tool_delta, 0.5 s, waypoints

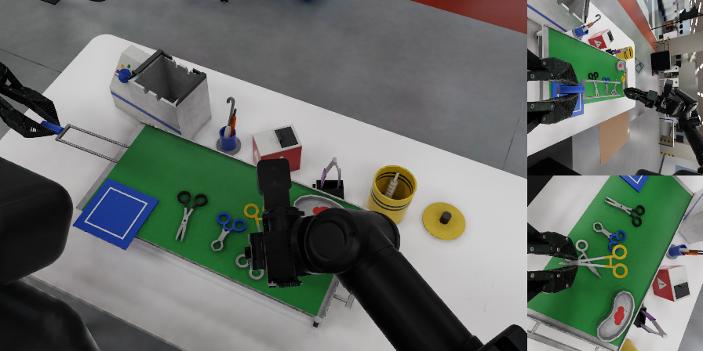R 10 878 414, -9 92 38, 99 5 12, 9. L -373 774 612, 82 42 -39, -43 1 -90, 14. Camera 1007, 0 83 55, 100 0 0

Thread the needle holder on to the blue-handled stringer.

R559412509532547460491 L500500500500500500486
